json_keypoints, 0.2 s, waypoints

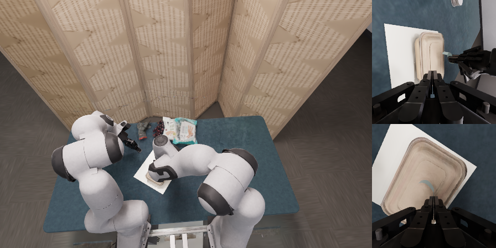R 316 100 110, 1 3 -100, 7 -100 -3, 1. L 397 262 164, -32 -71 -62, -29 -55 78, 1. Camera -128 -32 1223, 57 1 -82, 2 -100 1
{"right": {"points": [314.8, 96.0, 229.5, 314.9, 110.6, 109.9, 316.3, 89.2, 109.2]}, "left": {"points": [435.3, 347.9, 238.8, 394.1, 256.3, 172.3, 400.2, 268.1, 155.7]}}

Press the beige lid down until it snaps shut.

{"right": {"points": [314.5, 112.4, 222.6, 313.8, 123.0, 102.6, 314.8, 102.7, 102.6]}, "left": {"points": [436.1, 357.1, 244.9, 391.2, 266.5, 179.6, 396.7, 277.4, 163.7]}}
